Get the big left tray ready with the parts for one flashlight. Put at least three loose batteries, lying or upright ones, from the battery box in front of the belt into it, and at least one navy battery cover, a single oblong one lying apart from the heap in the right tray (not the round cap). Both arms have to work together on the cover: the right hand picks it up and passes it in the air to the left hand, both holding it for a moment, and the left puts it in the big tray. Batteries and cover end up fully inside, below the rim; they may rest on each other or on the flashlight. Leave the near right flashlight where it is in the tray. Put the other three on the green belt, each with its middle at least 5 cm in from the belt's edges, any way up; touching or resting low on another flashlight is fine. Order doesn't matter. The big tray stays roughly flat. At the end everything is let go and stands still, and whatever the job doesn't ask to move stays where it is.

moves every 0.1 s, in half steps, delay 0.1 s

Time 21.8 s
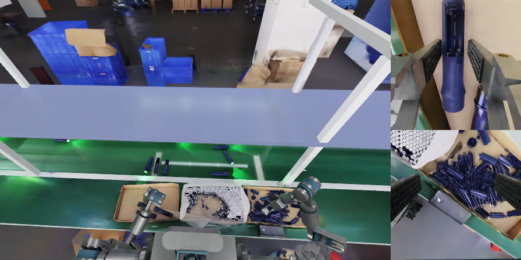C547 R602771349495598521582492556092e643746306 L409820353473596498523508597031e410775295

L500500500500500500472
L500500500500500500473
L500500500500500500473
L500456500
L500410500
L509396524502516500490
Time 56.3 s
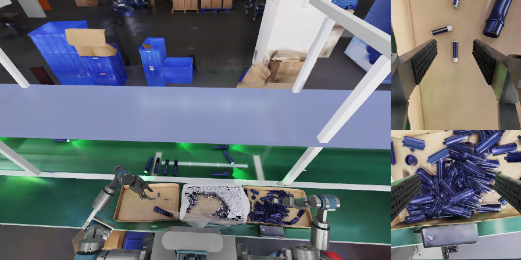C547 R635792358502595532596508472092e643758275 L419804379530595500496502400048e359751318

R656550445499554488500e500498418
R626536446497540488500e501496438
R572520463498522492500e500496464
R529506485500508496500e499498484
R506502498
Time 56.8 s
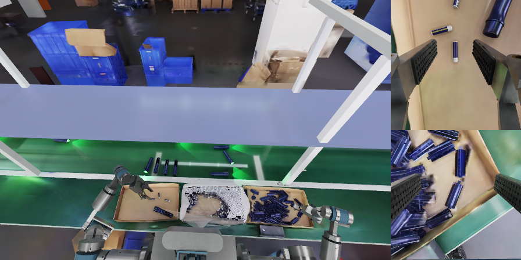C547 R667802348521594527579500438092e643758259 L419804379530595500496502400048e359751318

hold
hold
hold
R504510502500500500460
R506522506500502500460
R506526506500502500463
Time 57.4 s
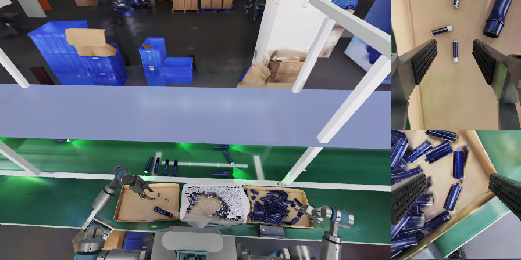C547 R668803348522594527578500437072e643758258 L419804379530595500496502400048e359751318

R506526506500502500483
R508528506
R508528506
R506522506
R504522506
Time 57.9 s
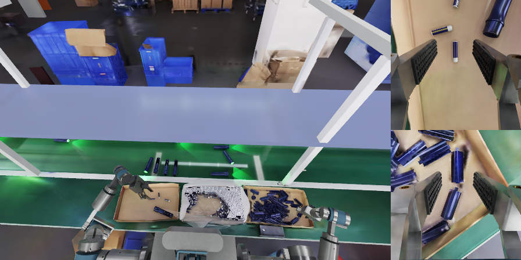C547 R670810350522594527577500436044e641760257 L419804379530595500496502400048e359751318

R504524506
R506528508
R506528508
R506526508
R504524506
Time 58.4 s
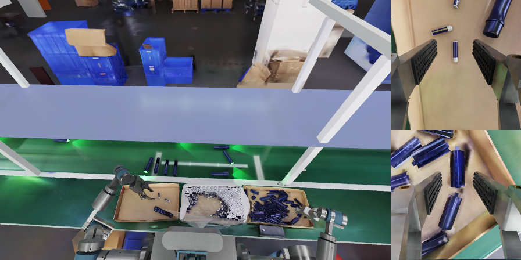C547 R672817351522594527577500436044e639761257 L419804379530595500496502400048e359751318

R502518504
R502514504
R502506502500500500460
R500502500500502500460
R500500500500500500468
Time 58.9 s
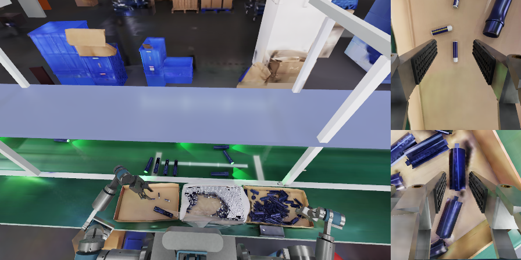C547 R673820352522594527577500436026e638762257 L419804379530595500496502400048e359751318

R500500500500500500480
R500500500500500500480
R500500500500500500480
R500454500
R500410500
R488396503500484500490
R476392505502468500490
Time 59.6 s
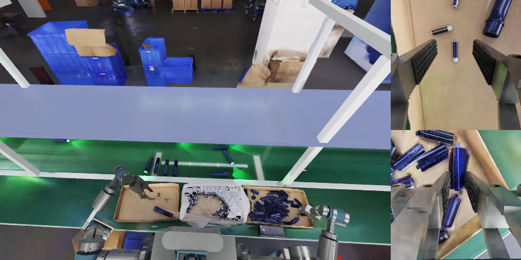C547 R672809352521594527579500438020e642759260 L419804379530595500496502400048e359751318

R466396506502464500490
R458398506502464500490
R464418506502464502490
R474440505502464502490
R488468503502480500490
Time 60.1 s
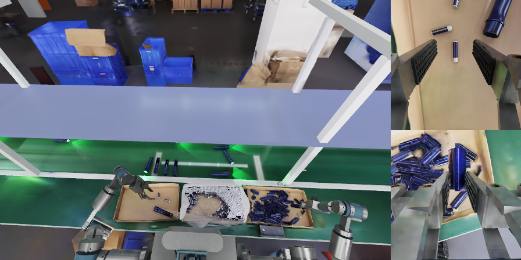C547 R662784354510593534595501468020e651751266 L419804379530595500496502400048e359751318

R498490500
hold
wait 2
R488508505498496502490e494506506
R451530516496486506490e481520519
R401552532497472512490e463536534
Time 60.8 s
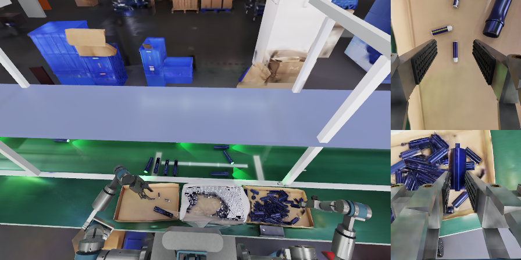C547 R659783355507594535597502476020e651751268 L419804379530595500496502400048e359751318

R354566549495456516490e444548551
R308568559497442516490e427552569
R265560565501430518490e410552584
R235542562503420516490e398544597
R220520553507414512490e391530605
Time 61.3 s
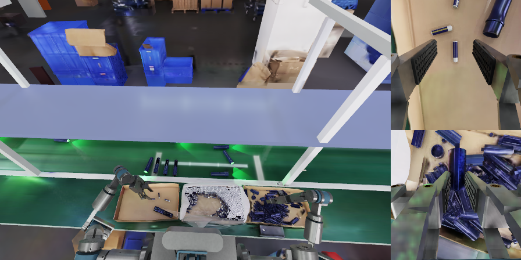C547 R611799368477593527595515527020e634762284 L419804379530595500496502400048e359751318

R219496537512412507490e387514603
R233480518516412503490e386502595
R260470501520416501490e392490587
R293468487520424497490e405482572
R337470479518436495490e421478560
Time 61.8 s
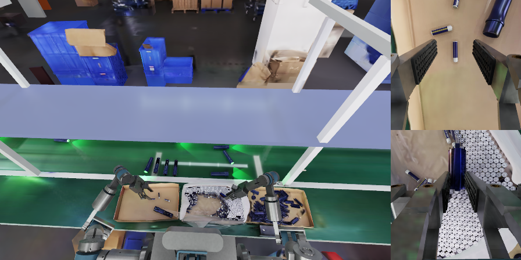C547 R543797374458590511545510589020e606764308 L419804379530595500496502400048e359751318

R385476481516452495490e440480543
R433486487510474496490e465488524
R476494495504492498490e486494511
R496500500
hold
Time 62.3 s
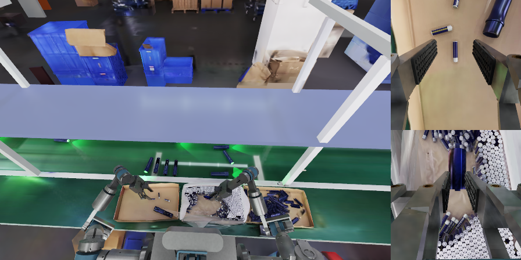C547 R522793370458591508517499599020e594761316 L419804379530595500496502400048e360751319

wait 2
L520500501498500498500e512502509
L576500507496500494500e543508528
L645494512493502488500e582514550
L705478513495506484500e621510567
L740460503495508484500e645498574
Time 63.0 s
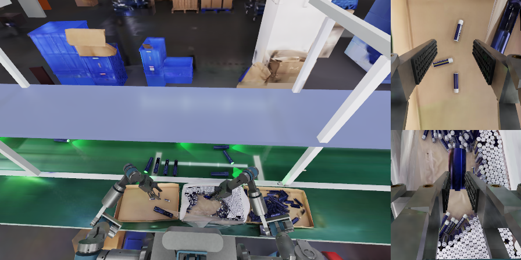C547 R522793370458590508517499599020e594761316 L441804380535593496495497400048e373752325

L754440491497512488500e659478573
L741426479504514492500e659462563
L705424471508512496500e640454544
L657434469508510498500e609456529
L595456478506508498500e569468515
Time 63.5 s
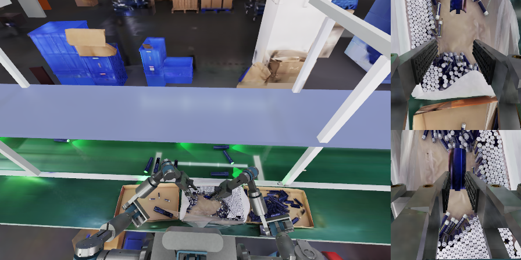C547 R522793370458590508517499599020e594761316 L501788375542590493485499401048e409746340

L536482490e526488505
L508496498
hold
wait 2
L504508500
L508516500
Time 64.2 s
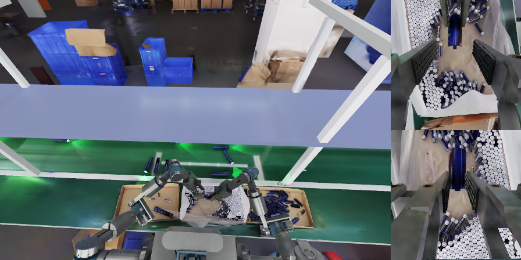C547 R522793370458590508517499599020e594761316 L509785373543590493483501401048e416743342

L510516500
L510514500e485488513
L508514500e481484515
L504512502
L504510500
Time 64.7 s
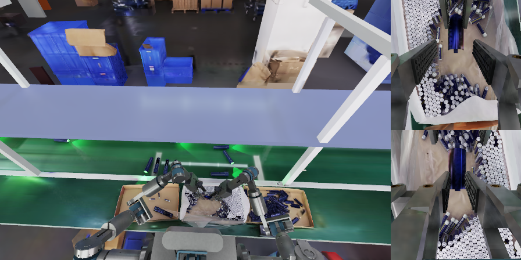C547 R522793370458590508517499599020e594761316 L511788373543590493483501401048e415742343

L504510498
L504510498
L504508500e494492506
L504508500e494492506
L502508500
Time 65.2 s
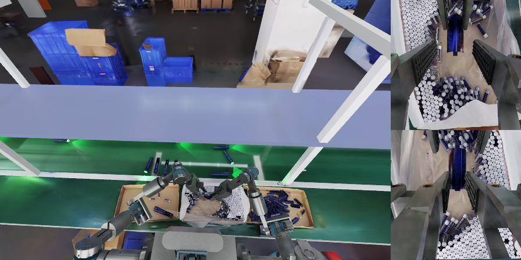C547 R522793370458590508517499599020e594761316 L513791372543590493483501401048e414742343

L504506500
L502506500
L502504500
L502504500
L502504498
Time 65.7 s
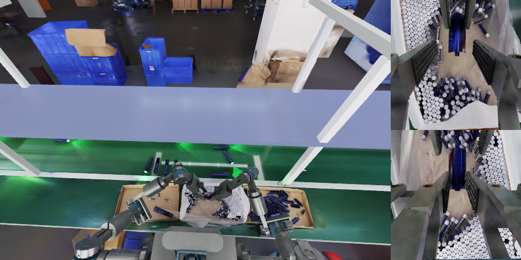C547 R522793370458590508517499599020e594761316 L513792373543590494483501401048e414742343

L502504500
L502506500
L502504500
L502504500
L502504498
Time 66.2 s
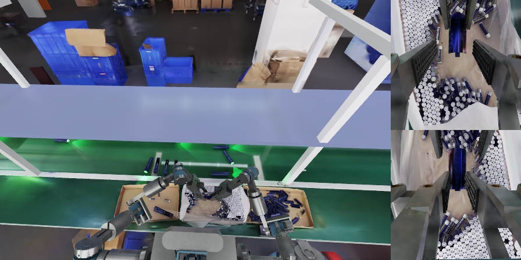C547 R522793370458590508517499599020e594761316 L513793373543590494483501401048e414742343

L502506498
L504504500
L502504500
L500502500500500500460
L500500500500500500460
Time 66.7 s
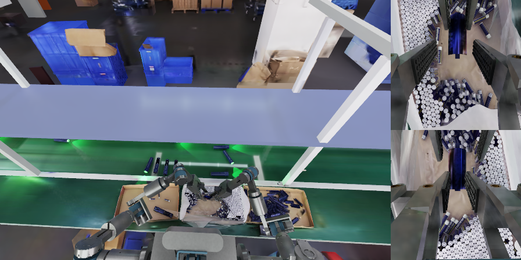C547 R522793370458590508517499599020e594761316 L514794373543590494483501401043e414743343

L500500500500500500463
L500500500500500500480
L500500500500500500480
L500500500500500500480
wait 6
R500500498500500500526
R500500500500500500526
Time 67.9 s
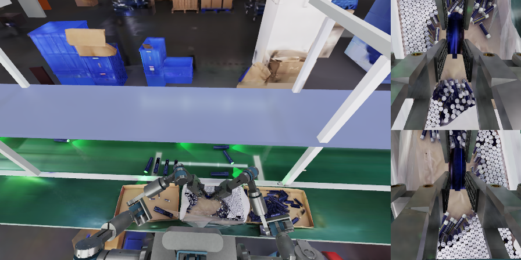C547 R522793371458590508517499598021e594761316 L514794373543590494483501401020e414743343

R500500500500498500523
R500498500500500500506
hold
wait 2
R514468497 L472472505
R530438495 L444444511
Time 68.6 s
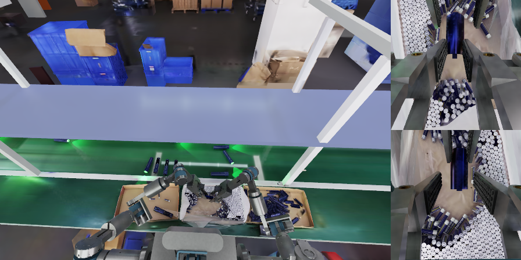C547 R522792370458591507517500599044e595760317 L513793373542590493483501401020e414742343

R554424494500500500525 L440422507
R574422489500500500525 L446410502
R546454494500500500516 L472444503
R512488499 L492484502
hold
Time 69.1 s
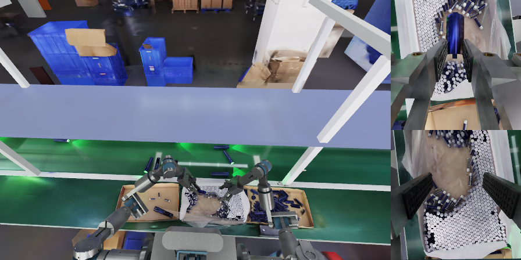C547 R534777369458591508517499599067e599755323 L502777374543590494483502401020e407737347

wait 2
L490508504e494504498
L459526516494498498490e469520487
L413550528490496494490e439540473
L369572536490492492490e412556454
L331588534490488494490e393560437
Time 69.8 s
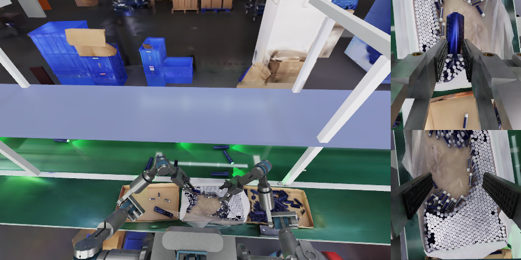C547 R534777369458591508517499599067e599755323 L489784379545589491485498401020e398742343

L299596525492488496490e382554421
L274596514496488498490e378544409
L260586501500488502490e379530401
L263570487504490506490e388514403
L279550476506492510490e402500408
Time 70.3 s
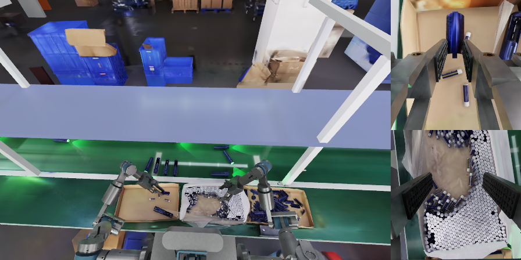C547 R534777369458591508517499599067e599755323 L432807384548588493493496400020e369754322

L313530472507496512490e420492423
L357516476506498510490e441488443
L415508484504500506490e466492465
L468502491e487496487
L496500498
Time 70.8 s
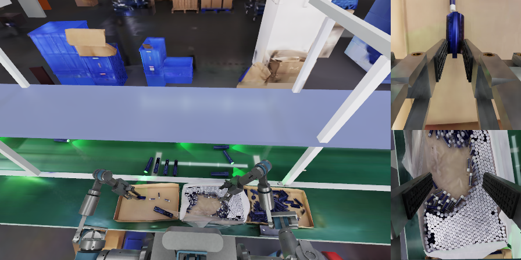C547 R534777369458591508517499599067e599755323 L395813379541591499496501400020e352752306

hold
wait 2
L500512500
L500524500
L500528500
L500528500
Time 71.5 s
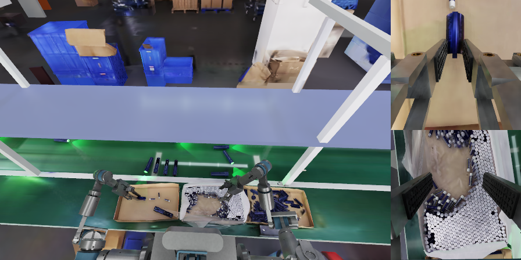C547 R534777369458591508517499599067e599755323 L395815379541591499495501400020e353753305

L500520500
L500512498
L500510498
L500508500500500500520
L500502500500500500520
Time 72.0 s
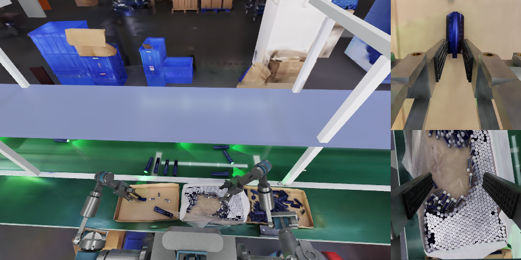C547 R534777369458591508517499599067e599755323 L395819379541591499495501400021e353754304

L500500500500500500518
hold
hold
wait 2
L490454500
L480408501
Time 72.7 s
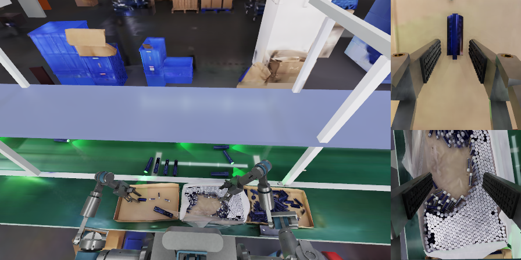C547 R534777369458591508517499599067e599755323 L395819378541591499495501400038e353753305

L476394503500500500531
L476392503500500500531
L480414503502500500521
L486436503
L494468500
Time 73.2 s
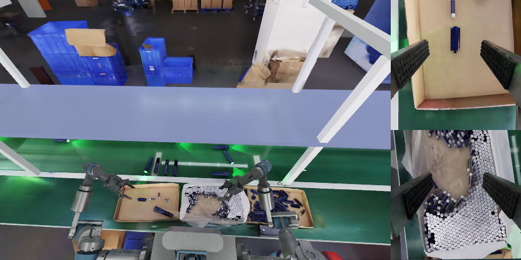C547 R534777369458591508517499599067e599755323 L390794378541591499496501400068e348745310

L498490502
hold
hold
hold
hold
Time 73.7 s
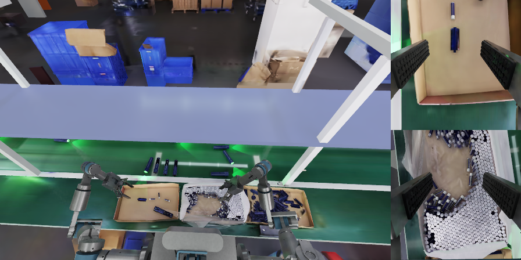C547 R534777369458591508517499599067e599755323 L389792378541591499496501400068e347744311

hold
hold
hold
hold
hold
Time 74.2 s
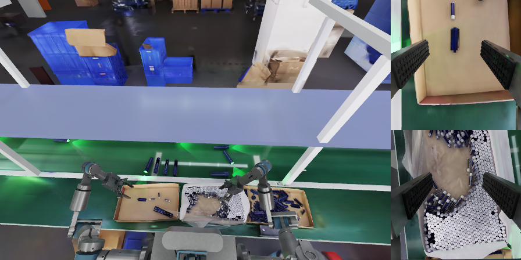C547 R534777369458591508517499599067e599755323 L389792378541591499496501400068e347744311

hold
hold
hold
hold
hold
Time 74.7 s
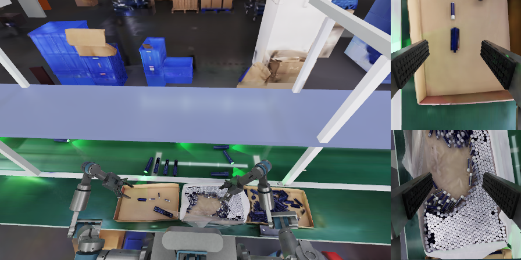C547 R534777369458591508517499599067e599755323 L389792378541591499496501400068e347744311

done
